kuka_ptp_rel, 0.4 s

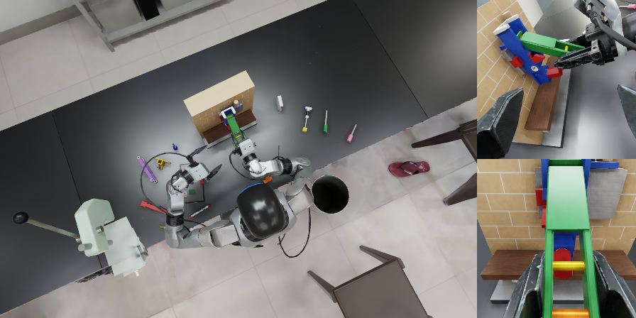R joints -37 -32 44 -40 54 28 -75, 328 -53 153, 99 5 -9, 5 -100 1, 30. L joints -25 62 3 -27 -42 20 -54, 270 69 196, 32 -92 -21, -89 -21 -41, 81. Camera 17 69 1189, 20 -8 -98, -41 -91 -1

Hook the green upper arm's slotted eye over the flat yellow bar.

R: PTP_REL {A1 -0.70, A2 0.00, A3 -1.30, A4 1.58, A5 2.47, A6 0.45, A7 0.88}
R: GRIP(25.6)
L: GRIP(81.9)
